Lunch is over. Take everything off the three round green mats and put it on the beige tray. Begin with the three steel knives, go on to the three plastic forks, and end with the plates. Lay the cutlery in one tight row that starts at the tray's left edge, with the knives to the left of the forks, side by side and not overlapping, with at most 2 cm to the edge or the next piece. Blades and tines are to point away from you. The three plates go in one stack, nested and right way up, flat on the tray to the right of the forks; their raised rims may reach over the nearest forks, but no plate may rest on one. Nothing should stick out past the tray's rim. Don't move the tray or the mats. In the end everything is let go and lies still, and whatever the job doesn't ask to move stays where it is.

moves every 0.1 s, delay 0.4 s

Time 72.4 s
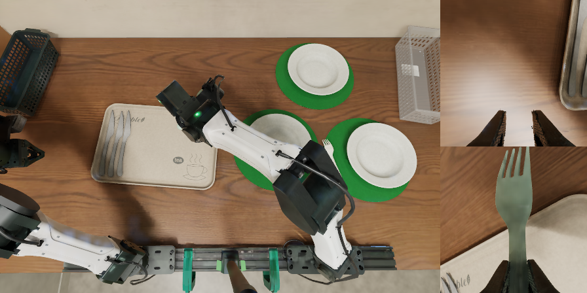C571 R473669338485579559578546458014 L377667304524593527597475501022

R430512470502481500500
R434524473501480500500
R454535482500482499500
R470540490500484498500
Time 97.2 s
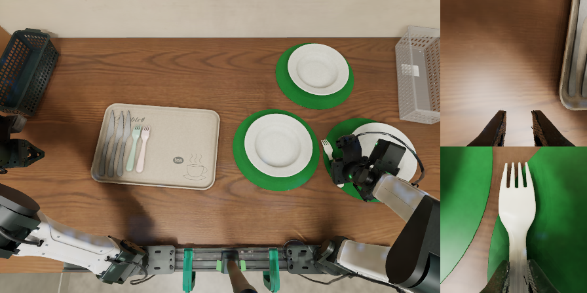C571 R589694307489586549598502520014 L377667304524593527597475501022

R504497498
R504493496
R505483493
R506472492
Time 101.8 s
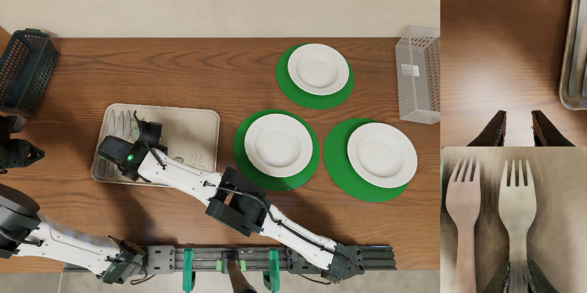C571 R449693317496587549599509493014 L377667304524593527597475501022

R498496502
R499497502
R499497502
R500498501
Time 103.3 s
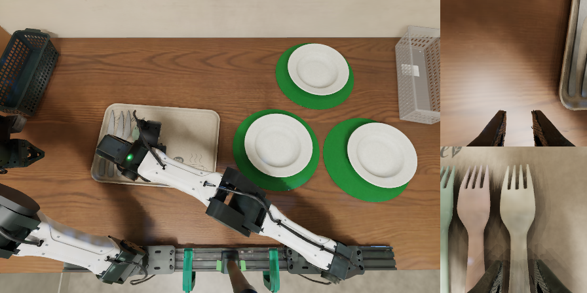C571 R447692317494586551599511492024 L377667304524593527597475501022

R500494500500500501500
R500486501501500503500
R500477501502500504500
R499467501502500506500
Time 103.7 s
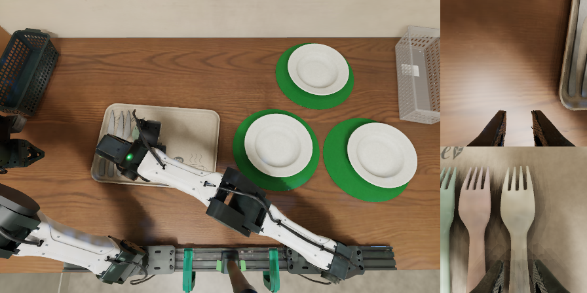C571 R447691317494586551599511492023 L377667304524593527597475501022

R500457501503500507500
R498446502504500510500
R505442497505496503500
R513444491506492494500
R533454482507486482500
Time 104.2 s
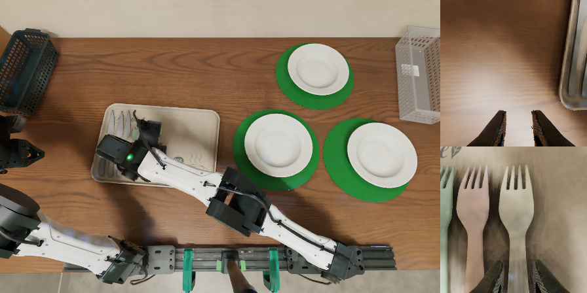C571 R448690317494586551599512492023 L377667304524593527597475501022

R547461476509481475500
R561470469510477471500
R567475468510476470500
R571481470510476470505
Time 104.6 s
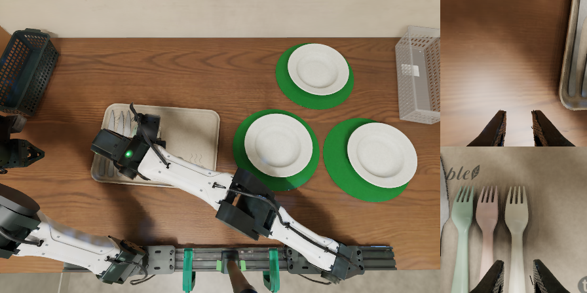C571 R452678317495584554600508497023 L377667304524593527597475501022

R572486471510477469505
R573489471510477469500
R572491471510477470500
R573491471510477470500
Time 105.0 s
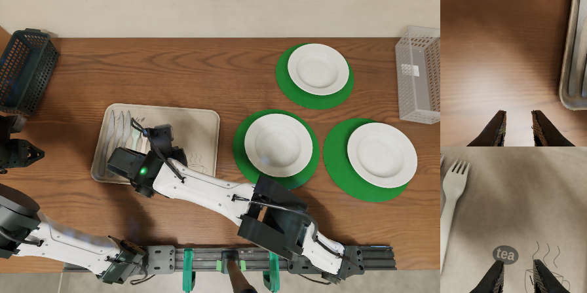C571 R470675307508580559597479515024 L377667304524593527597475501022

R573492472510477470500
R573493473511477469505
R573495474511478469505
R571499479511478468500
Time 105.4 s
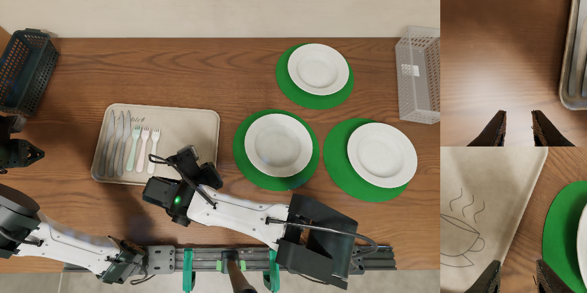C571 R495675297519571567579448533027 L377667304524593527597475501022

R568503484510478469500
R554507495509481471500
R540510505508483474500
R524505506506488481500
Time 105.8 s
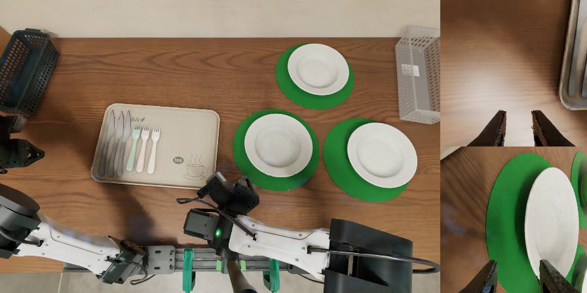C571 R522676287524556579544421543032 L377667304524593527597475501022

R518499503503492485500
R512496501502496492500
R509496501501498496500
R509498500
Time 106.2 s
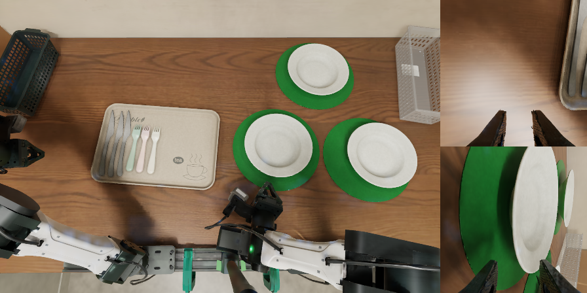C571 R535680286521544587517411542032 L377667304524593527597475501022

R509498500
R507499500
R504500500
R502500500
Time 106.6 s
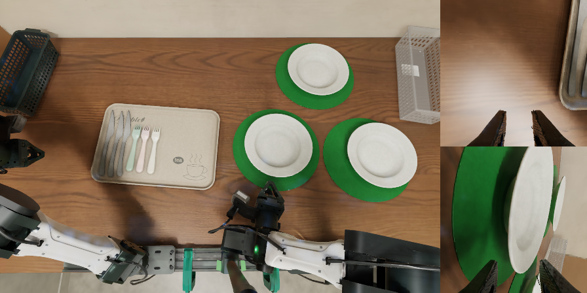C571 R536679286520542588510409541032 L377667304524593527597475501022

hold
hold
hold
hold
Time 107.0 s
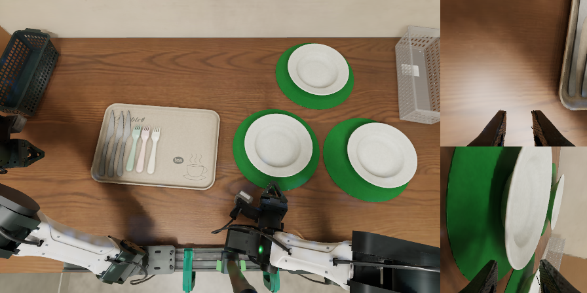C571 R537679286521542589509409541032 L377667304524593527597475501022

R501509501
R501518503
R504523506500500497500
R508524508500500494500
R509516510499499492500
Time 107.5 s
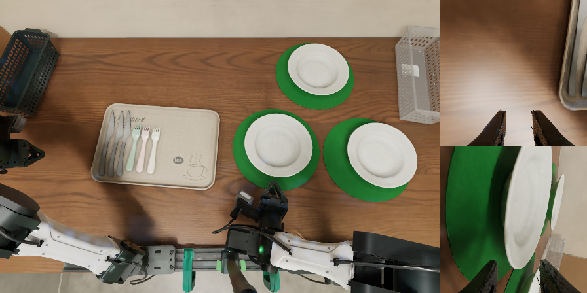C571 R537679286520542589512409540032 L377667304524593527597475501022

R510510512498498491500
R509506513498498491500
R508506513497497490500
R507507513496497490500
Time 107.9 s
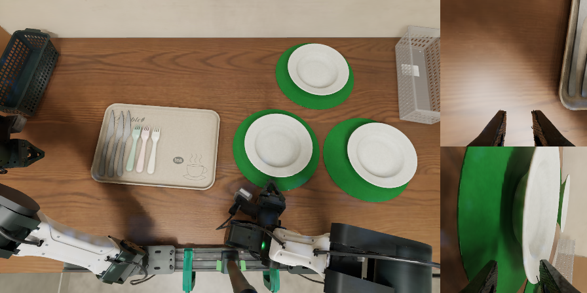C571 R537685290519541589517409538032 L377667304524593527597475501022

R506509512495497490500
R506511511494496490500
R505512511494496491500
R503512506493495492500
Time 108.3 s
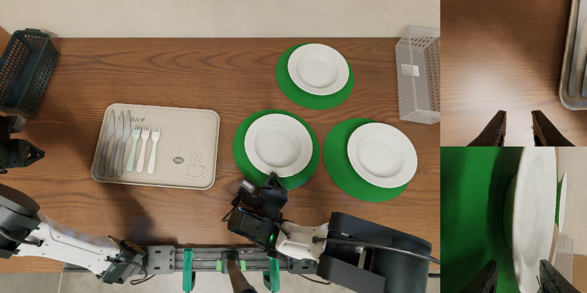C571 R539685295520538590519408535032 L377667304524593527597475501022

R500512501493495492500
R498511498494496494500
R497510498495497497500
R498509498496497498500
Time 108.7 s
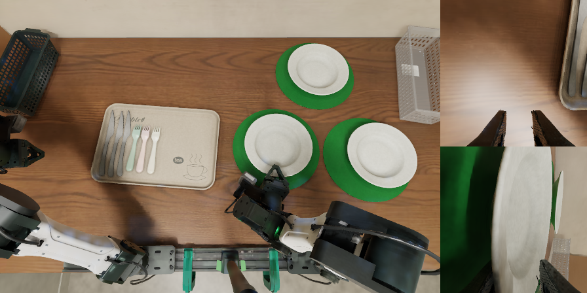C571 R541685300522538590515408535032 L377667304524593527597475501022

R498509498496498498500
R498507498497498499500
R498504499
R498502500
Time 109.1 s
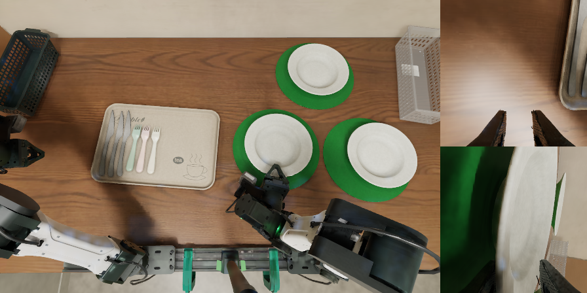C571 R541686300521539590511408537032 L377667304524593527597475501022

hold
hold
hold
hold
